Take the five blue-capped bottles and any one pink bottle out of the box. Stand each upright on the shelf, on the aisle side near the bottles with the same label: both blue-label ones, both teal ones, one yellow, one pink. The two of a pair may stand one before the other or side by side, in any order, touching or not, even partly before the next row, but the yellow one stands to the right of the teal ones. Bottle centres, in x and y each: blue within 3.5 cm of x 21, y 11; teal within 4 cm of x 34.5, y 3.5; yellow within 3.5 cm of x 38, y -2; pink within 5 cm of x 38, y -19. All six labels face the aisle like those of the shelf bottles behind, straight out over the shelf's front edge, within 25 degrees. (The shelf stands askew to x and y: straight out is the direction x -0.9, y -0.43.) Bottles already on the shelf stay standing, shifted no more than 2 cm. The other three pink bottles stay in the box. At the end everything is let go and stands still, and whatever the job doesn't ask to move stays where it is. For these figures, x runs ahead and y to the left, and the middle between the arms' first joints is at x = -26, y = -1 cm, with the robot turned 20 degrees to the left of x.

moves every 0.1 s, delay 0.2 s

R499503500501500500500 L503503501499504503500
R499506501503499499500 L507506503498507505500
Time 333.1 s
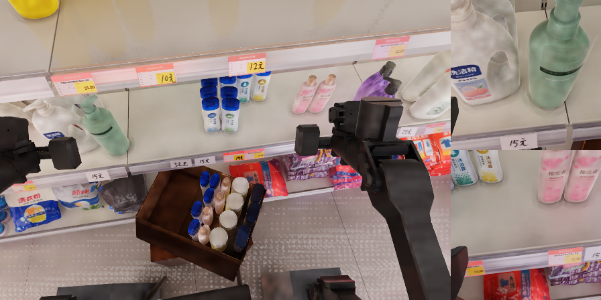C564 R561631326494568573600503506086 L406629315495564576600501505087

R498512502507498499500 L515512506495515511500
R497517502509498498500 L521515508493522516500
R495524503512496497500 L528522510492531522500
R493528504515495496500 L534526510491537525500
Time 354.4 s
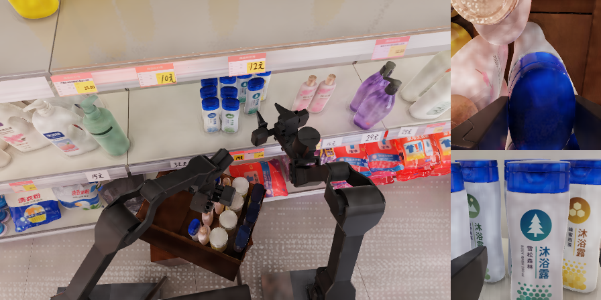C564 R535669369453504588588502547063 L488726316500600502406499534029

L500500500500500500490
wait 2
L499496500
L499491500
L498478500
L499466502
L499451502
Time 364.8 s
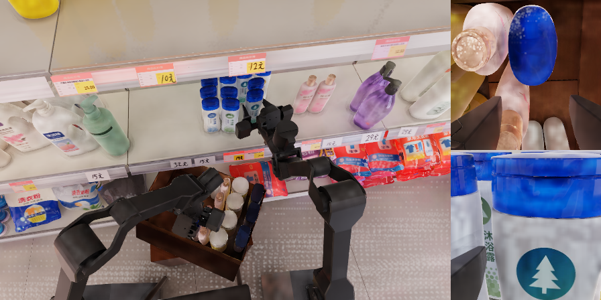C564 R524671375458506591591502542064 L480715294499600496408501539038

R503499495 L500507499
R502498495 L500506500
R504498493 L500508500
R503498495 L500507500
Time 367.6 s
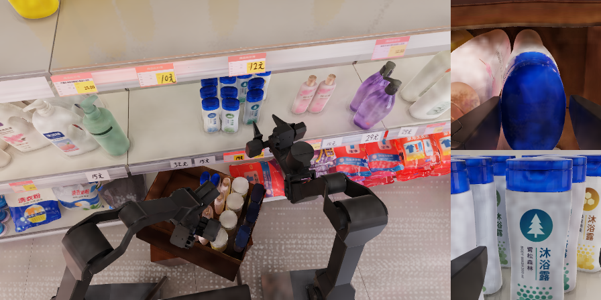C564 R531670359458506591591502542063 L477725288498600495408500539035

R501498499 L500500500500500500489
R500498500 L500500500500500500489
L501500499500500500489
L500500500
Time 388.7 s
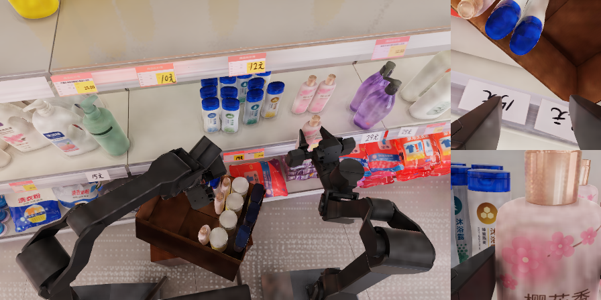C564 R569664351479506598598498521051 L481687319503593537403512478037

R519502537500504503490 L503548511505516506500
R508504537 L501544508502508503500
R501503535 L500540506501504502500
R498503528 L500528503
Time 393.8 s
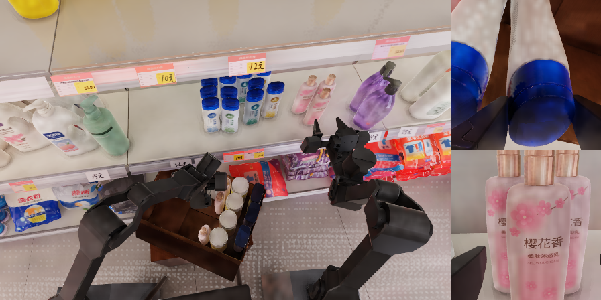C564 R579667358485505599599502515065 L482724331503591542400503501030

L500500499500500500489
hold
hold
L499497498
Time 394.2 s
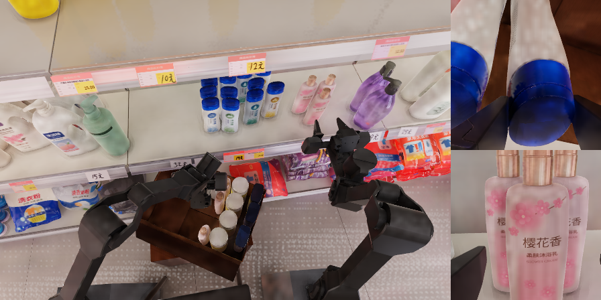C564 R579667357485505599599502515065 L482724331503591542400503501030

L498494496
L496485491
L495477489
R501500494 L494463486
R503499489 L492455484
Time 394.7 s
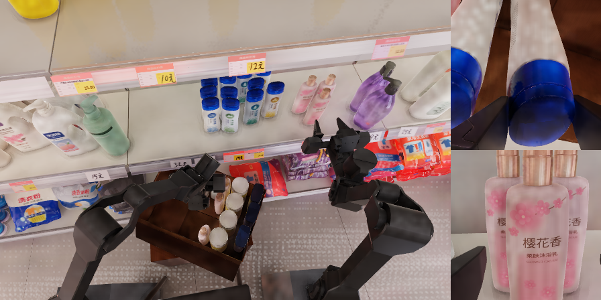C564 R579667357485505599599502515065 L480720327503591541400502501030

R498497479498500499508 L493445485500499499490
R492496473497500497508 L494442486500497499490
R478494466496499494509 L496443488499492497490
R469494462495499492505 L497447490497487496490
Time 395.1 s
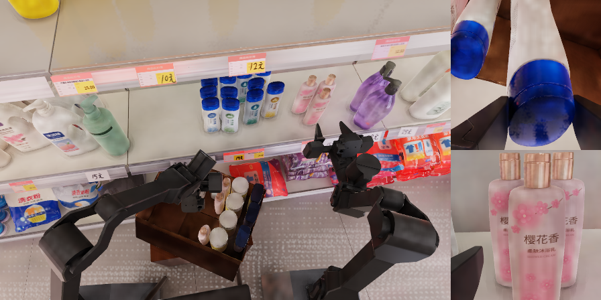C564 R579666352485506599599502515070 L477703322502591541400503500030

R455494462494497490506 L499456491494477493490
R447496464494495489500 L501463491492470492490
R441498465496492488500 L503471492490463490490
R441499466498489488500 L505476492489459488490
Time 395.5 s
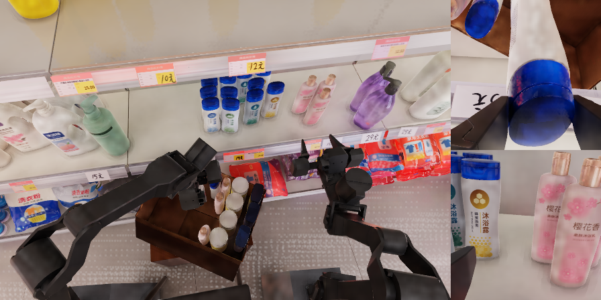C564 R561663335481516597597489521077 L476682318498594535405509470030

R440500467500485487500 L507480492488455487490
R440502467502483487500 L506481492487454487490
R439504467503480487500 L507481492488454487490
R439505467504479487500 L506481492488454487490
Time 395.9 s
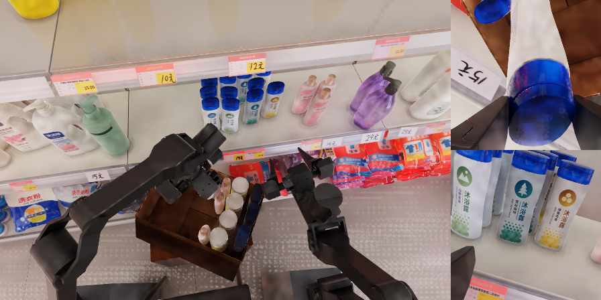C564 R537663321465521591587472540077 L478674314496598518442512420030

R440505468505478487500 L507482492487453487490
R440506468505478487500 L508481492487453486490
R449504474504482489500 L508481493488455487490
R457504478503485491500 L507482493488455487490
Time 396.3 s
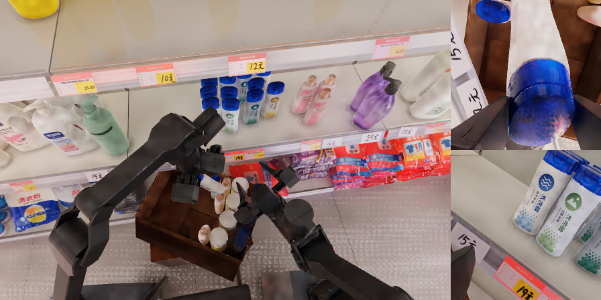C564 R513665309443524579565455561077 L481667310506600502505502400030

R472503486502490494500 L506484494489462489490
R482502491502493496500 L506486495491469491490
R493501496501497498500 L504490497495479494490
R498501499 L503493497497486495490
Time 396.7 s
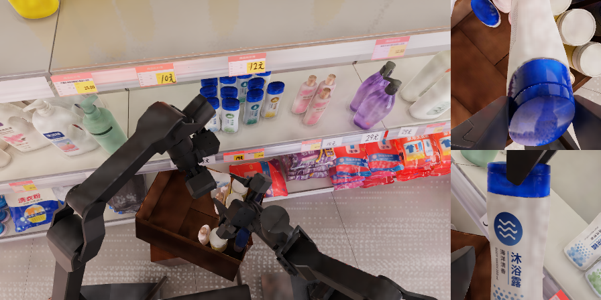C564 R500666302433527570550448569077 L484661307520598495555485418030

L501496499499494497490
L501497500
L501497500
hold
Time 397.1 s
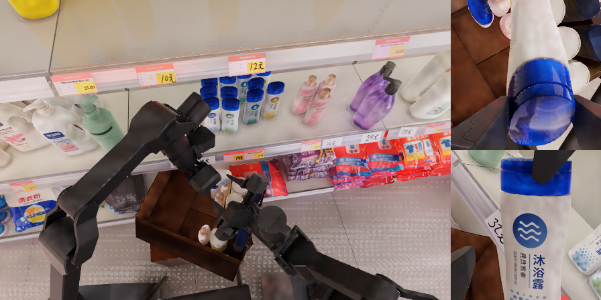C564 R500666302433527569549447569077 L485660306524597496564481426030

hold
L501498500
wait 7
R497502503
R493504507
R487506514
R483509519
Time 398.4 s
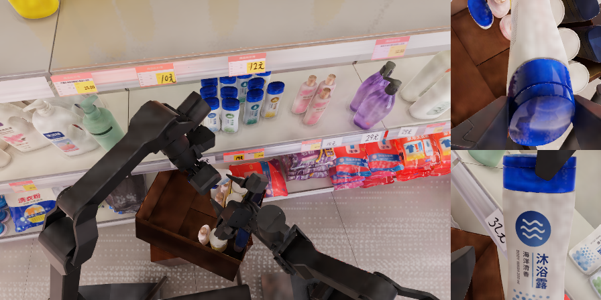C564 R499667303433528569549447569078 L485659306525597496564481426030

R482508519500501500494
R482506518500501500494
R487504513500500500495
R492503509
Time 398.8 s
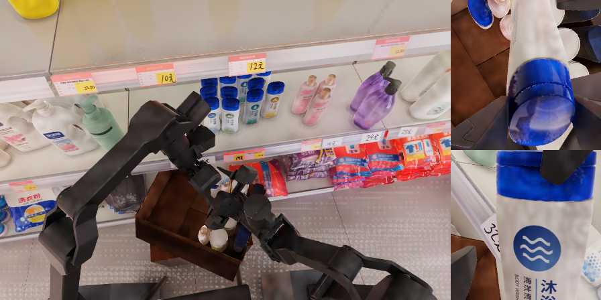C564 R492670310433528569549447569067 L485659306525597496564481426030

R497501503500500500469
R499500500500500500469
R499500500500500500484
R500500500500500500490
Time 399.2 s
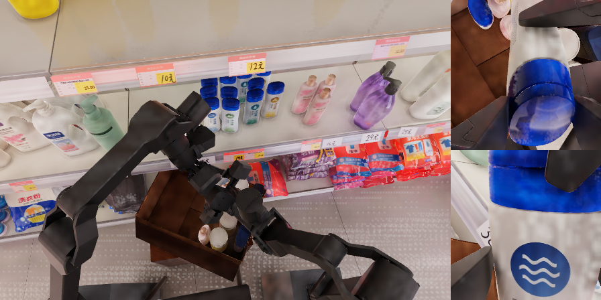C564 R490671312433528569549447569051 L485659306525597496564481426030

R500499500500500501490
R500499500500500501490
hold
hold
L500500500500500501520
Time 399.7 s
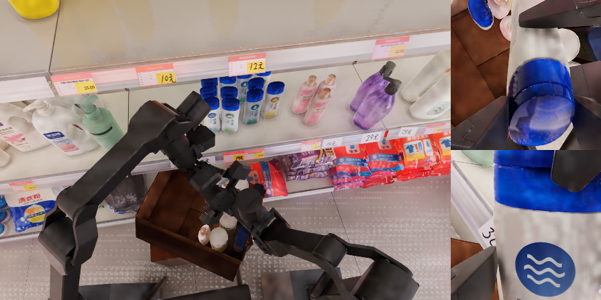C564 R490671312433528569549447569051 L485659306525597496564481426030

L500500499499500501520
L500500500500500500515
hold
hold
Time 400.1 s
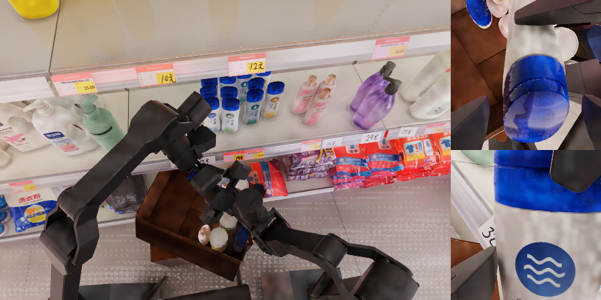C564 R490671312434528569549447569051 L485659306524597496564481426050

hold
hold
L497498499
L494495497
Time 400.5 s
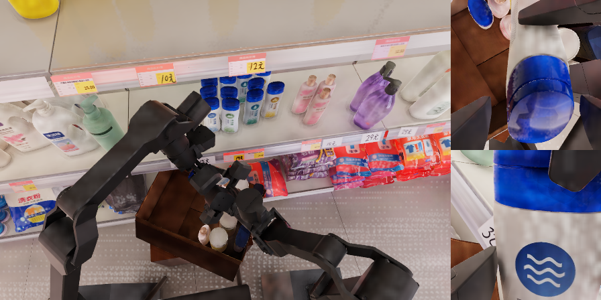C564 R490671312433528569549447569051 L485659306525597496564481426050

R502498503 L488490492500502500500
R506496506 L483487489501503501500
R509494511499502503490 L476490484503510503500
R510492516499504507490 L472494481504516504500
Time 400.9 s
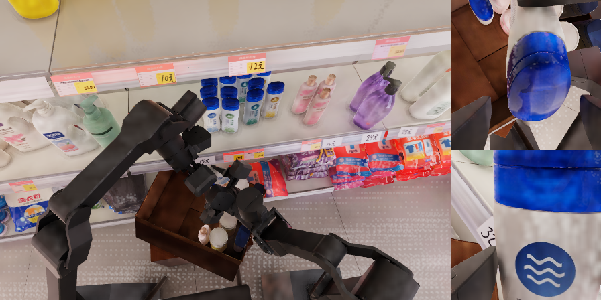C564 R491670314434528569550448569051 L481656304524597496563481424050

R511491524497509513490 L470506479507526507489
R511492529495512518490 L470515479509532508489
R507495534494515524490 L470524481511540510500
R504497536494517527490 L471528484512544511500
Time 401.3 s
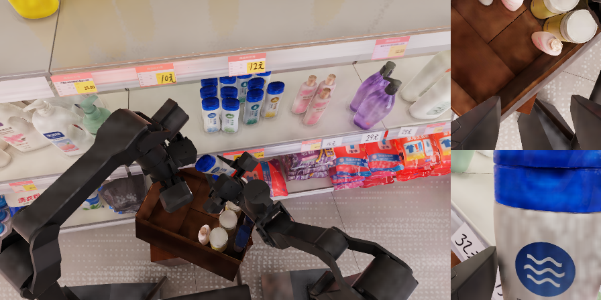C564 R494668322437521575564460565051 L469657296515599497536492407037

R499499537494516525490 L474528491513547512500
R495500537495513522490 L476526497513547512500
R492502537496510516490 L478524504513546512500
R490503537497507511490 L479523509513546512500
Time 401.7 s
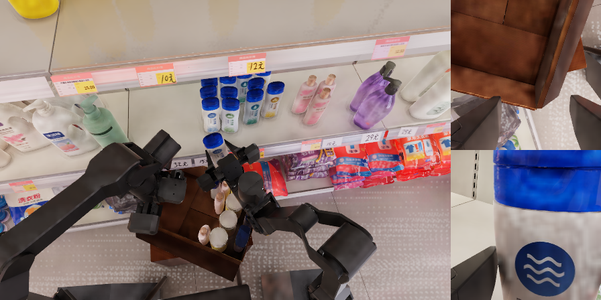C564 R494667337451509587586490550051 L458667292502600507472508404038

R488503534499504506490 L481523513513546511500
R488505532 L483523515513546512500
R490503524 L488526515512544512500
R491502518 L494528514512543511500
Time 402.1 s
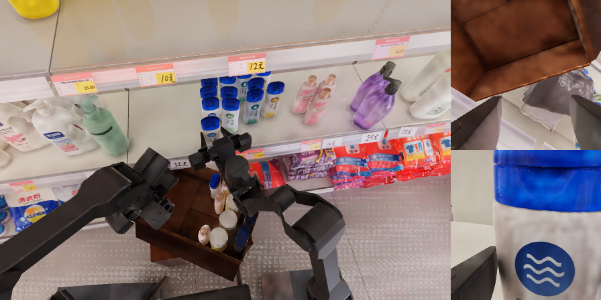C564 R489669351457505590590500543051 L450677297498597524419513443038

R495502511 L502532512511538509500
R497500507 L509535509510535509500
R499502503 L513534506507528507500
R499505501 L515531504506522505500
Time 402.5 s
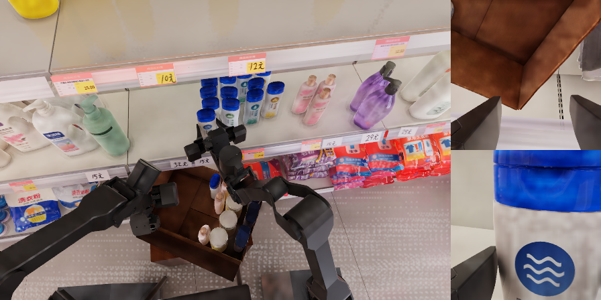C564 R487670356457506590590500543051 L450689303503592538400505495038

R499506500 L512521503504514503500
R500505500 L508515501502509502500
L504506501501504501500
L501502500
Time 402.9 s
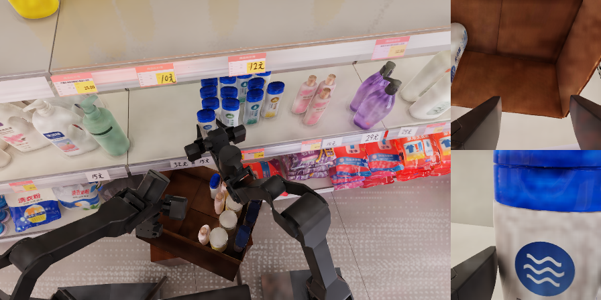C564 R487672357457506590590500543051 L455698304507591542402499519038

hold
hold
hold
hold
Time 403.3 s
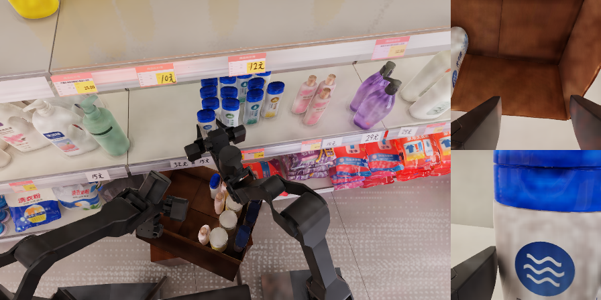C564 R487672357457505590590500543051 L455699304507591542402499520038

hold
R500500500499500500515
R500500500500500500515
R500500500500500500512
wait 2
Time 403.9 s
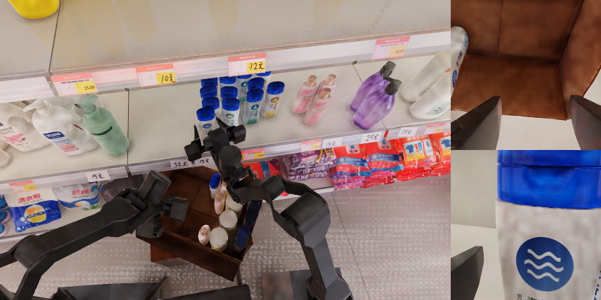C564 R487671357457505590590500543065 L455699304507591542402499520038

hold
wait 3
R502499496
R504499492
R508499483
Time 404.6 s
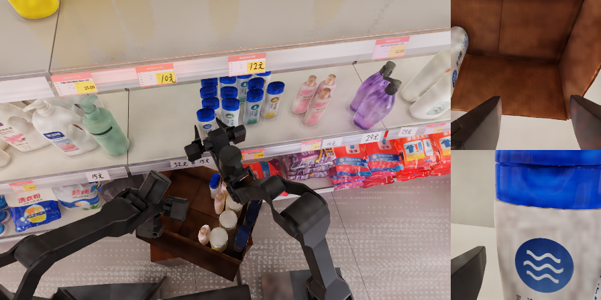C564 R487672356457506590590500543065 L455699304507591542402499520038

R513499477
R525498476500502500500 L504502502
R535497479 L509503504
R547499486500504500500 L518506511
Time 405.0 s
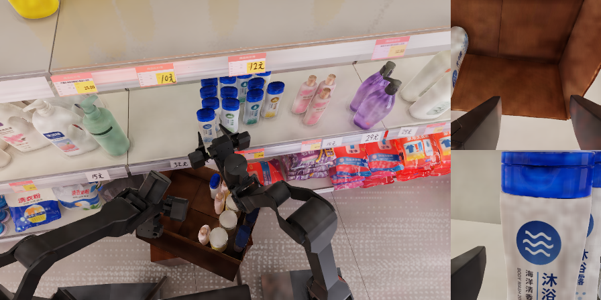C564 R492671348457506590590500543065 L455699304507591541402499520038

R556499493500506500500 L526507516
R561498498500507500505 L532509519
R564499500500507500505 L535511521
R563497499500507499506 L537511522
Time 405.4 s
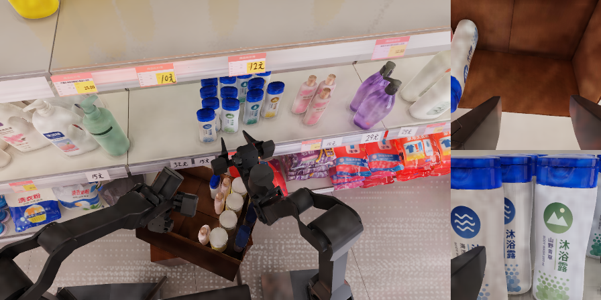C564 R514670345464505593593500536066 L465702310508591541402499520038

R563496496499508498500 L536512522
R557493487496507495507 L537511522
R553490480494507492505 L537511522
R542489475492506489508 L534511520
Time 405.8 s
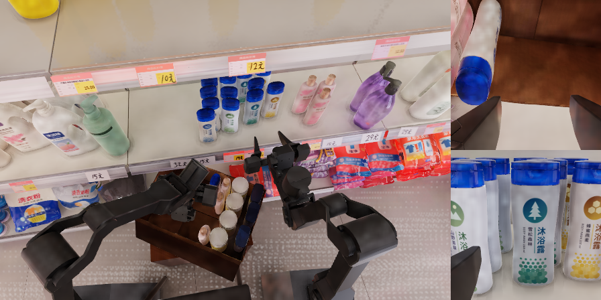C564 R539667343475507596597499526073 L480707319507591541402499520038

R535487472492506488505 L530510518
R522490477493504491506 L521507513
R514494483495503493500 L514504509
R505497492498501497500 L506502504
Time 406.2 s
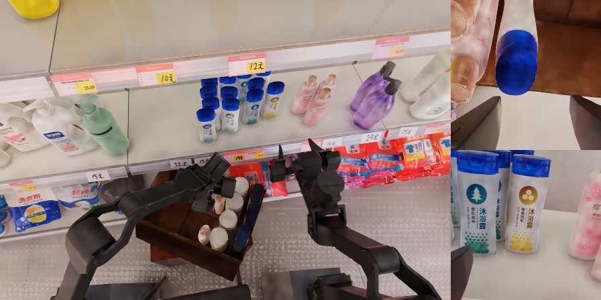C564 R554663332484521596597487519080 L491711326507591541402499521038

R502499498 L502500501
hold
hold
hold
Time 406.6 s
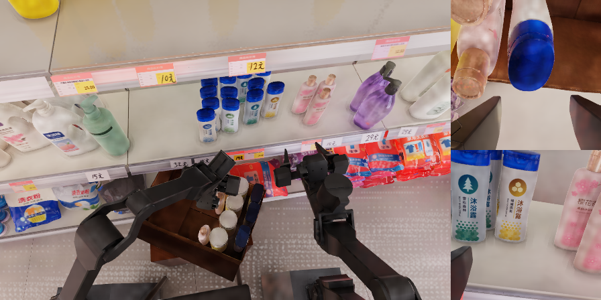C564 R555662331485523596597484519081 L493712327507591541402498520038

L499504500500499500500
L500506499499498500500
L500508498
L500508499498498500500
L500509499
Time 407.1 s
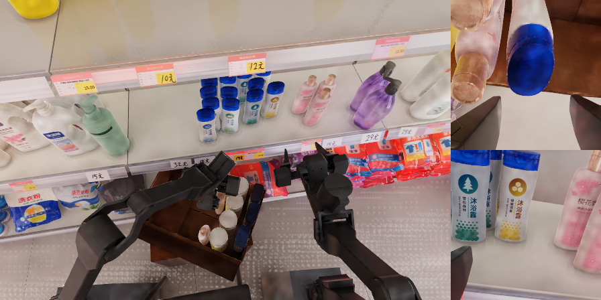C564 R555662331485523596597484519081 L493714326506591541402499518038

L500510499
L500510500
L500511499
L500511499
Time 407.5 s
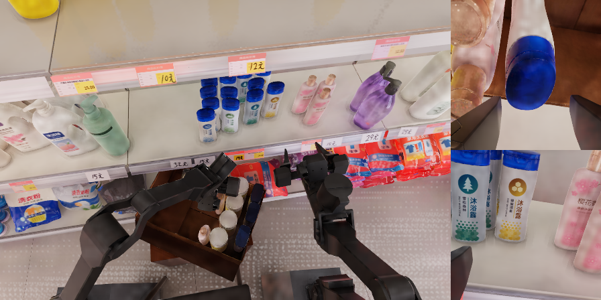C564 R555662331485523596597485519081 L492717326506591540402498517038

L500510500
L500511499
L500511499
L500507501
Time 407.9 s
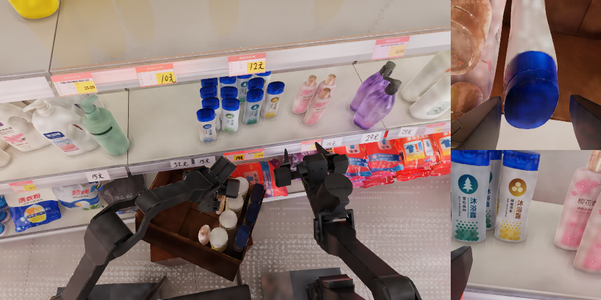C564 R555662331485523596597485519081 L492721326506591540402498517038

L500503503
L500500506
L500500507
L500504505
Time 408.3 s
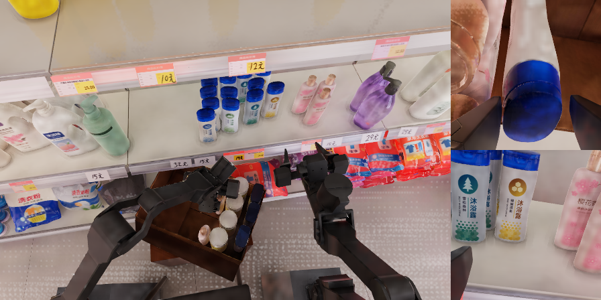C564 R555662331485523596597485519081 L493723327506591540401499517038

L500508503
L500506500
L501502500
L501501500500500500480
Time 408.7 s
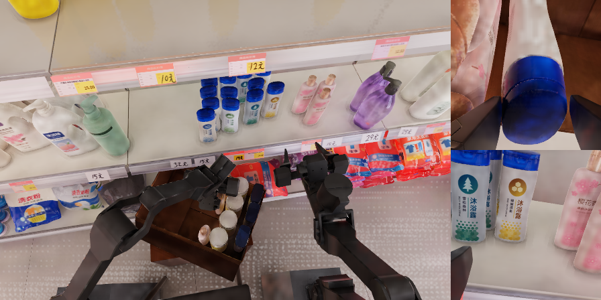C564 R555662331485523596597485519081 L493725329506592540401499517038

L501500500500500500480
L500500500500500500487
L500500500500501500489
L499501499500500500489
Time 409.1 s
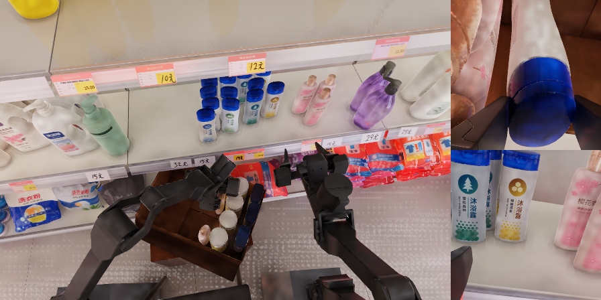C564 R555662331485523596597485519081 L493724329506592540402499517030

L499501500500500500489
hold
hold
hold
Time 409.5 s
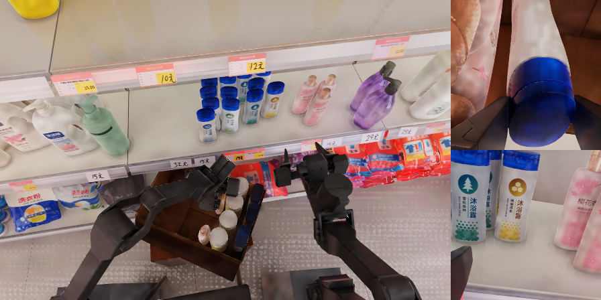C564 R555662331485523596597485519081 L493724329506592540402499518030

hold
L499496498
L498493497
L495483494
L494473493
L493458491
L492449490
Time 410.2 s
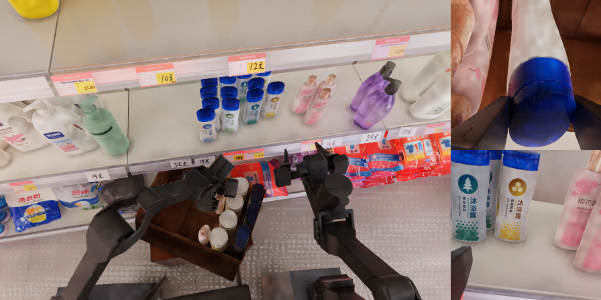C564 R555662331485523596597485519081 L491721327505592539402498518030

L492442490500497499490
L493439491499495498490
L494444492497488497490
L495448493496482495490
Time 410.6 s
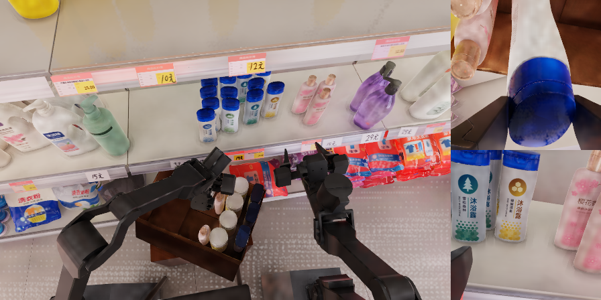C564 R555662331485523596597485519081 L488698323505592538401499514030

R494500497500498499500 L496459492494473492490
R490501494500496498500 L496467492492466491490
R476502488501491495500 L497475491489459489490
R467503483502488493500 L498479491488455488490
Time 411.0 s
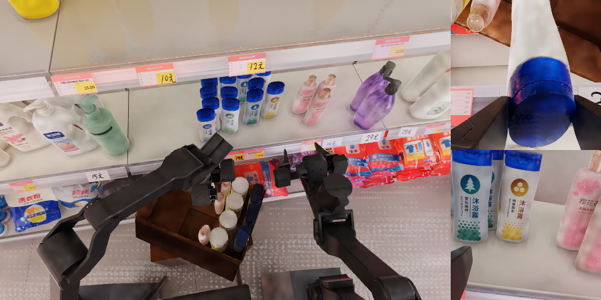C564 R553662329483523596596484521081 L486681319500595532402507479030

R453504476503483491500 L499481491488453488490
R446504472504481490500 L499482491487453488490
R441505469505479488500 L499481491488453488490
R440504469505478488500 L499481491488452487490
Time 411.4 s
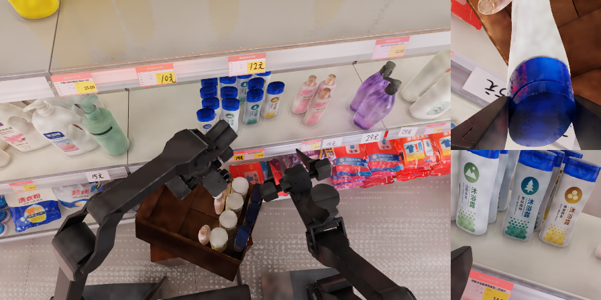C564 R536663321465522591587472541081 L485674315498599516437511423030

R441504469505478488500 L498482491488452487490
R442505470504479489500 L499482490487452487490
R451504474503483491500 L500482491487454488490
R459503479503486492500 L500481492488454488490
